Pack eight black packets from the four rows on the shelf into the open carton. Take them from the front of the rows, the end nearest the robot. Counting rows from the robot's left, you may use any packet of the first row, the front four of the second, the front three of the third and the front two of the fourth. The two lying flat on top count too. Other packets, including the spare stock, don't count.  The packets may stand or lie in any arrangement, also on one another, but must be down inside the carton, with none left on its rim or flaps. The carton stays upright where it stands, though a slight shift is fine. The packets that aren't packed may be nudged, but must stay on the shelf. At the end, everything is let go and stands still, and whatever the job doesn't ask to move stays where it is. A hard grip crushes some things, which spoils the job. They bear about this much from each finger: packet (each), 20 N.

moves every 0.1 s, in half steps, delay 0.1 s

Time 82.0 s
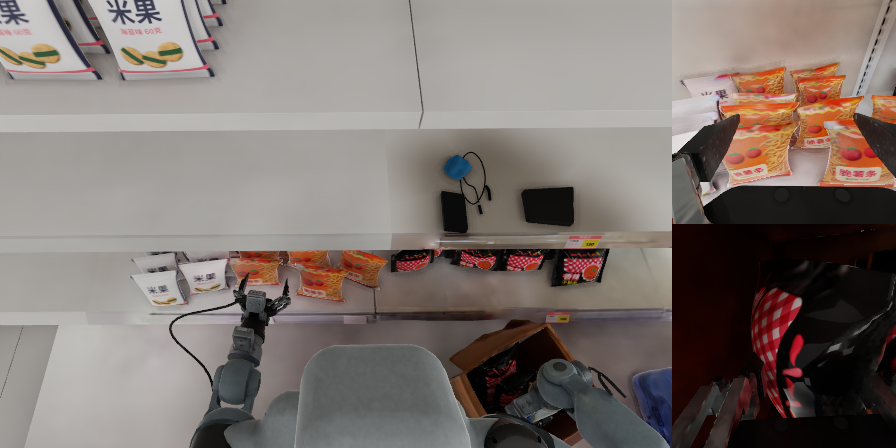C564 R626824263509599485462517591050e644688212 L454775348512531594599503487102e432746188

R502504498500500500514
R502502498
R502502496e503494508
R504502496e503494508
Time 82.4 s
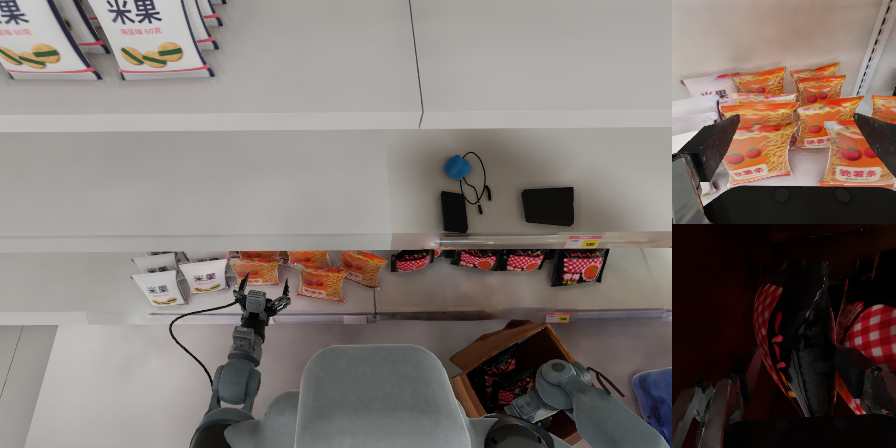C564 R626825263508599486462516591063e644688213 L454775348512531594599503487102e432746188

R504500496
hold
hold
R498478502
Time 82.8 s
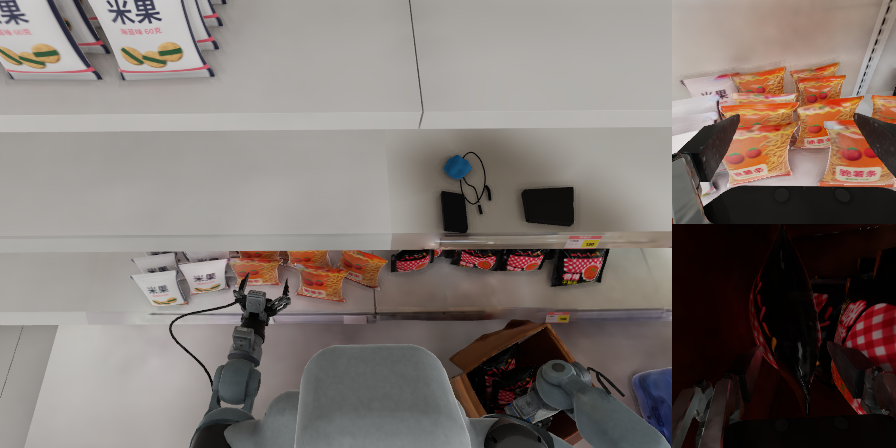C564 R626825263509599486462517591064e644687212 L454775348512531594599503487102e432746188

R496458504
R489426515504500502500
R488404519506502503500
R485388532517504506500
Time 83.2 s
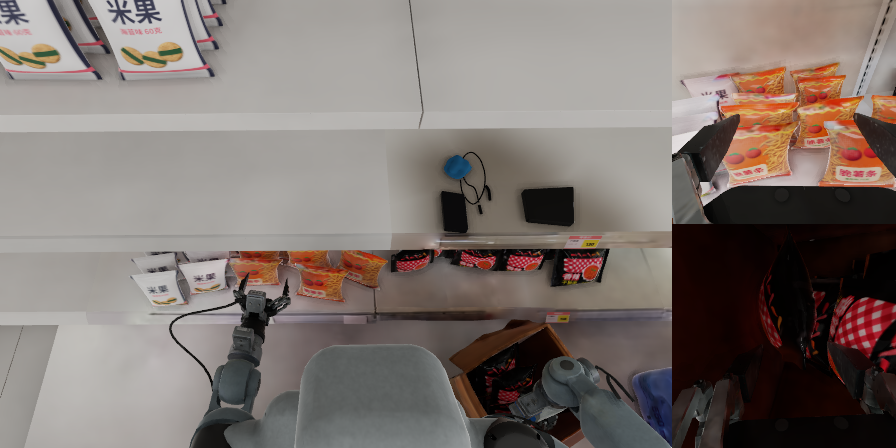C564 R625811264508599486462516591064e638686202 L454775348512531594599503487102e432746188

R485378538527506510500e434476394
R485374538533508513500e420472393
R490372539535508513500
R491376551535510511500
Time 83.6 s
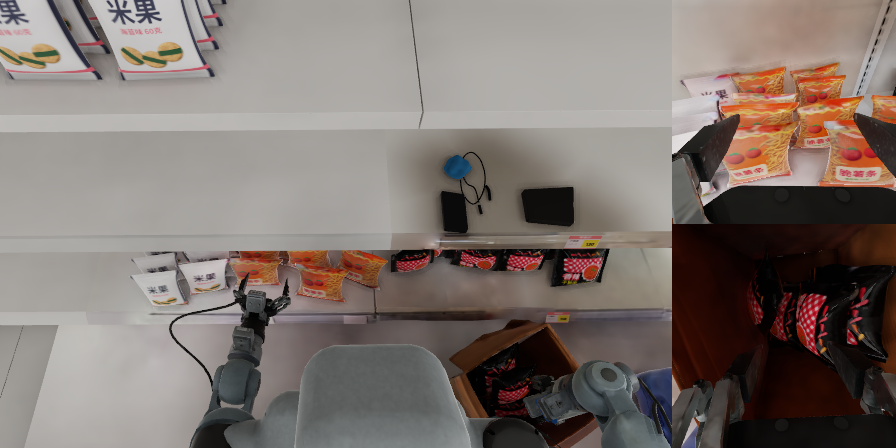C564 R622787271498600507467493594064e626683184 L454775348512531594599503487102e432746188

R492382561535512511500
R492410589533516509500
R494436611531518507500
R486468628525518506500e557516553
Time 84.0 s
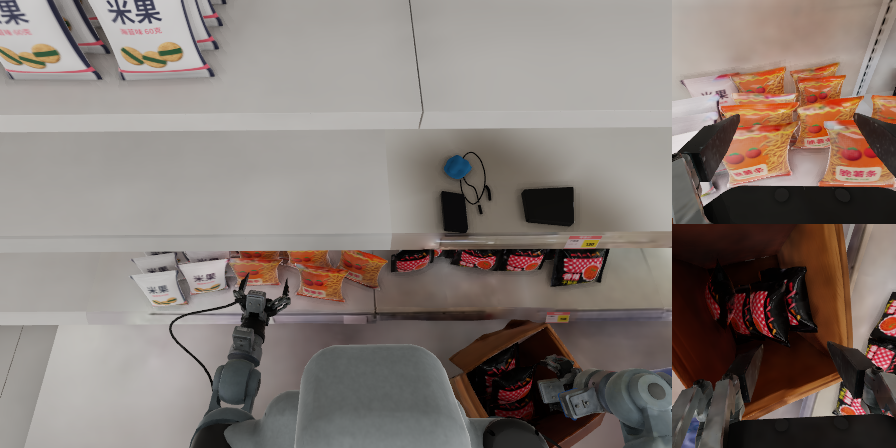C564 R620768288492595530479469593064e620685178 L454775348512531594599503487102e432746188

R490492631520520504500e575508575
R486510630516516504505
R490516626514518505505
R489526624512518503500
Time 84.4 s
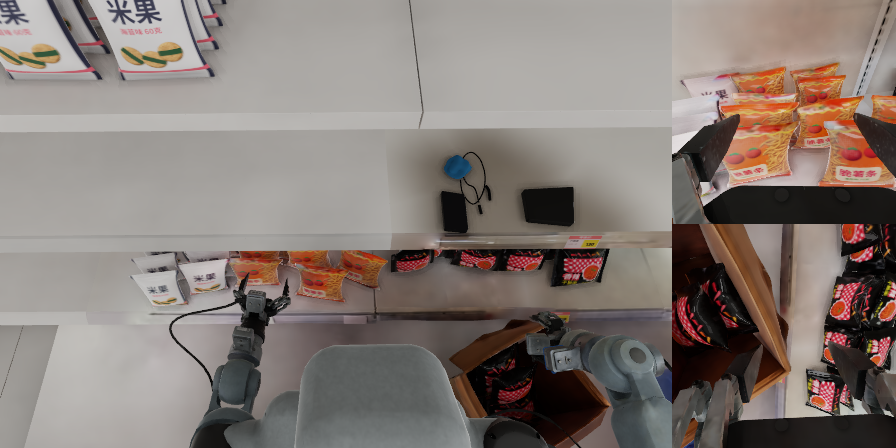C564 R618768315495590543494456590067e634688195 L454775348512531594599503487102e432746188

R489536624512516503500
R489548618510514503500
R494558613508514501500
R496570607504514502500
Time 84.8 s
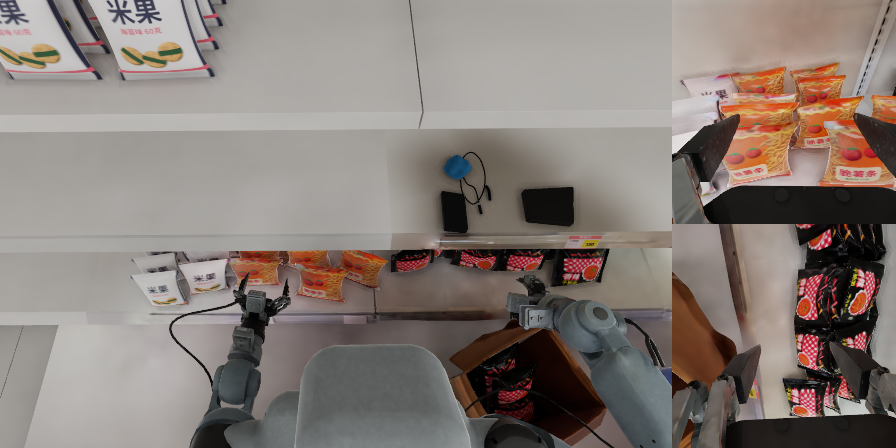C564 R615777341499586552505448586068e645686220 L454775348512531594599503487102e432746188

R499578600502512500500
R505584596502512498500
R505586592502510498500
R507578574502508496500
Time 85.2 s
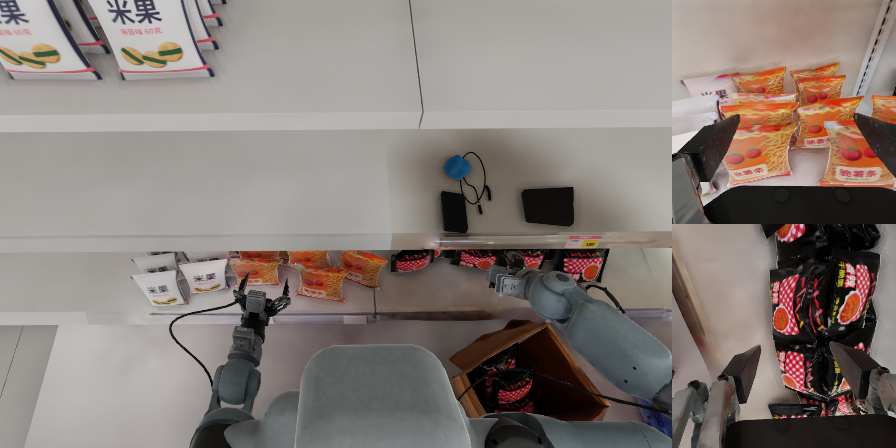C564 R613792362502584554513446583068e648680250 L454775348512531594599503487102e432746188

R510568561500508496500
R508550543500506498500
R505532536502504498500
R503518516
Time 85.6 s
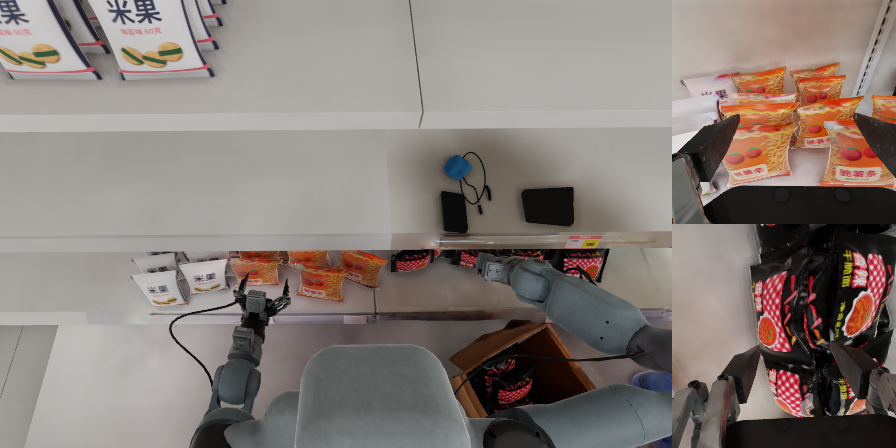C564 R614802372505583555516445582068e645679269 L454775348512531594599503487102e432746188

R500506504
hold
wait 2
R503516508498500500500
R505532514494500501500
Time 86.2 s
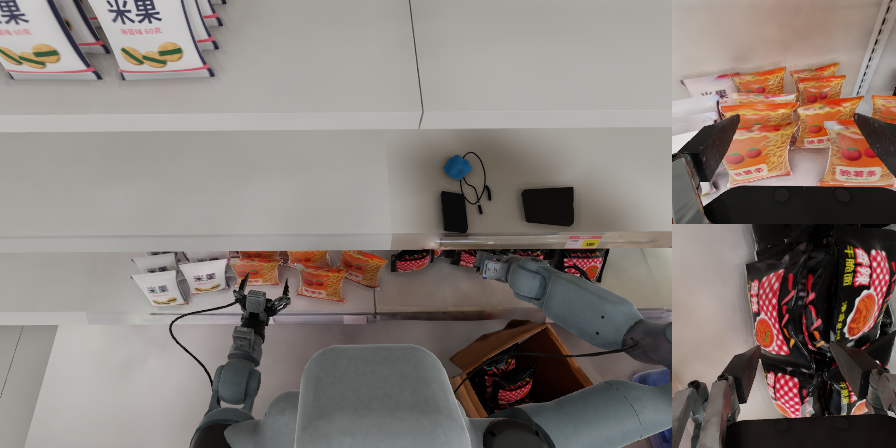C564 R614803373505584554516445582068e644680273 L454775348512531594599503487102e432746188

R508544517494500501500
R510548519494500501500
R509542513
R507532509496500500500
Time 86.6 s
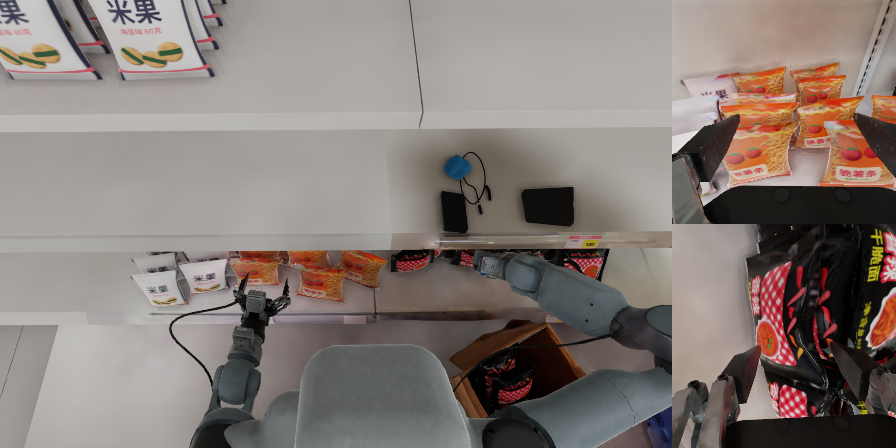C564 R615812376505586551516449584068e642681279 L454775348512531594599503487102e432746188

R501516490e492492517
R495502472e500482500
R490500461496500500500
R488504457494500501500
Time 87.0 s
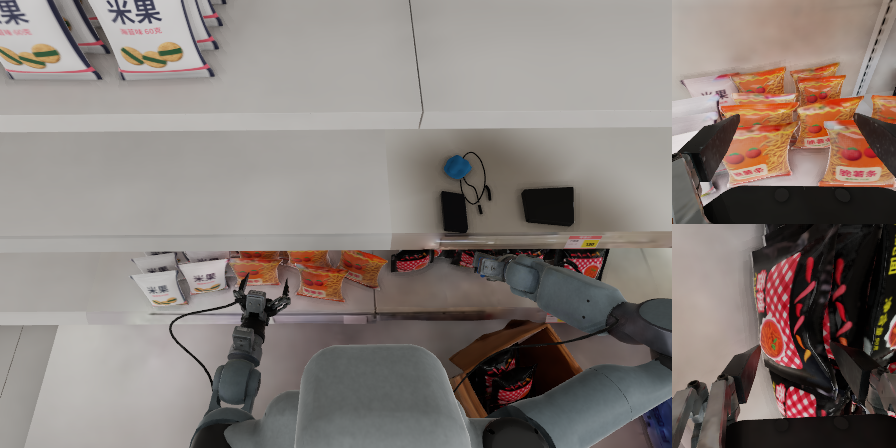C564 R615813373505586550517450585068e641681281 L454775348512531594599503487102e432746188

R491522469490500503500
R494538478488500503500
R499542488488500501494
R501540490488500501494
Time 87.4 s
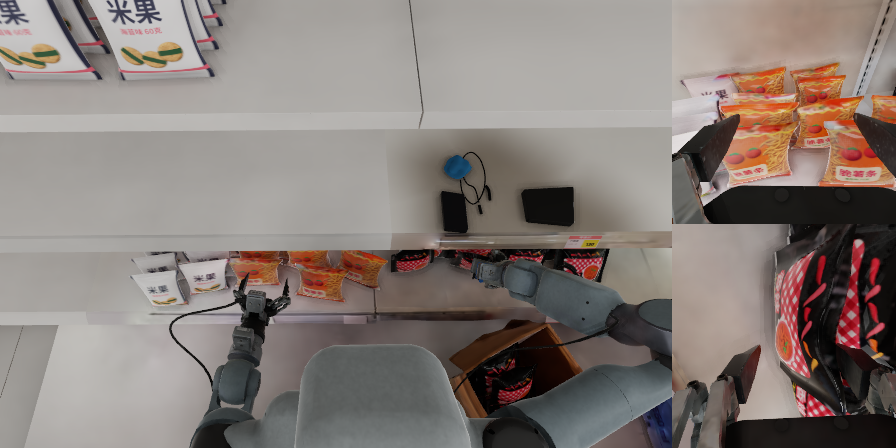C564 R614819368503590544518456588067e640681282 L454775348512531594599503487102e432746188

R502522496494500501487
R502508500498500500487e493496513
R498502500500500500487e495494509
R500502500500498500487
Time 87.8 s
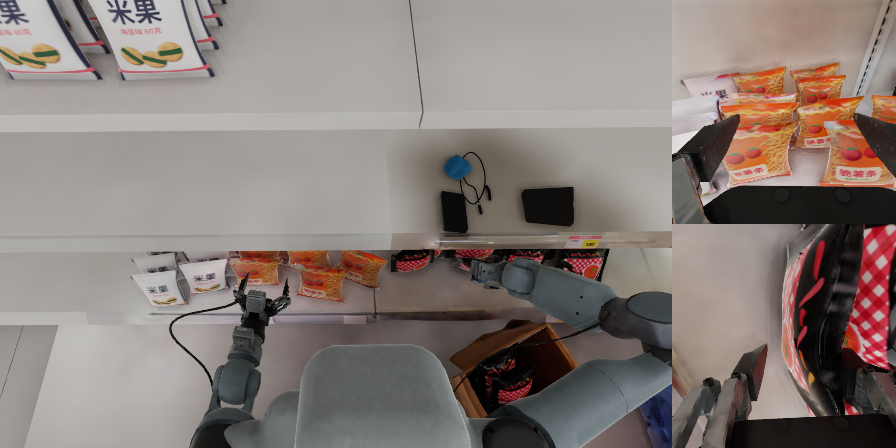C564 R614821368503591541518459589052e639682285 L454775348512531594599503487102e432746188

R500502498500498500487
R500502496498500500487
R499504494498500500487
R500504496498500500487
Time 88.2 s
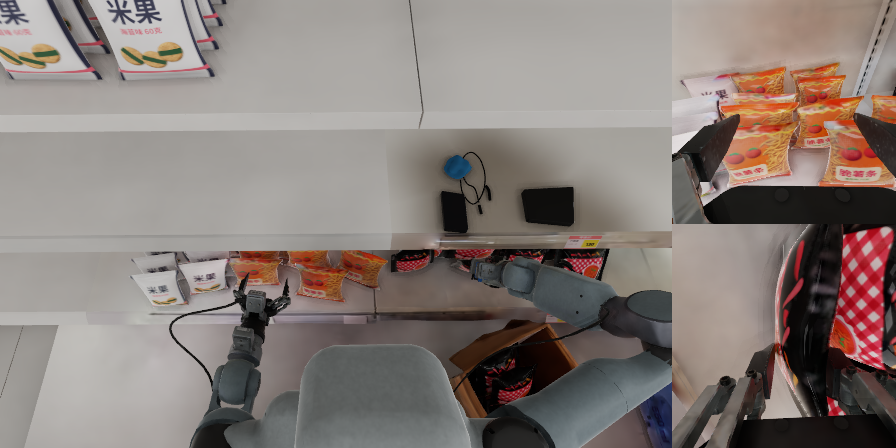C564 R614821368503591542518459589036e638681285 L454775348512531594599503487102e432746188

R500502496500500500487
R500502496500500500487
R500502496500500500487
R500502496500500500487
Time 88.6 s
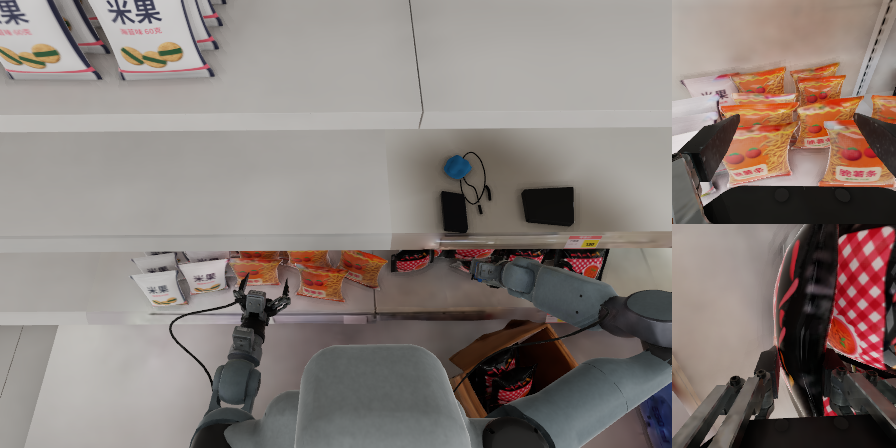C564 R614821368503591542518458589029e638681285 L454775348512531594599503487102e432746188

R500502498500500500494
R500502498498500500494
R500496496498500500494
R500492496500500500504
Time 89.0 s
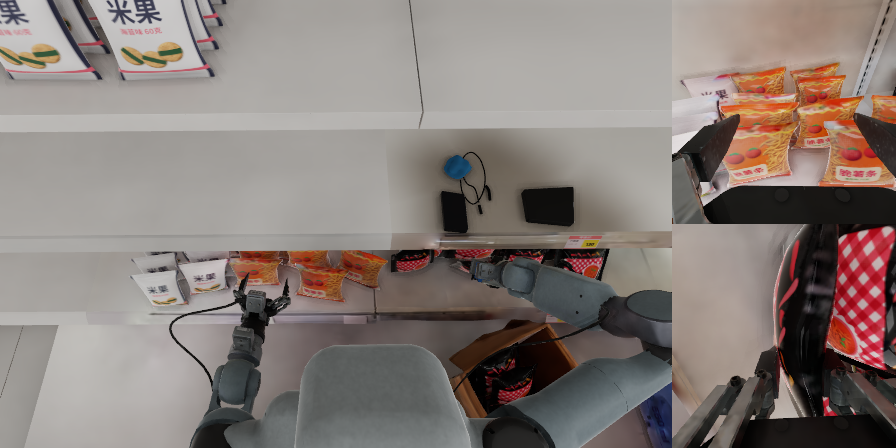C564 R614821368503591541518459589029e639681285 L454775348512531594599503487102e432746188

R500486498
R500480504
R501476510
R499474514
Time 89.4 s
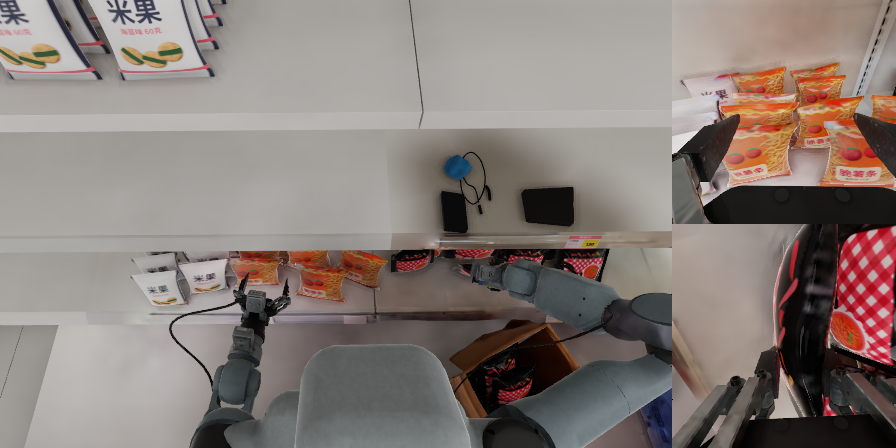C564 R614820365503592540518460590029e640680283 L454775348512531594599503487102e432746188

R501464510
R501452510
R497430494509492507500
R496414476513482515500
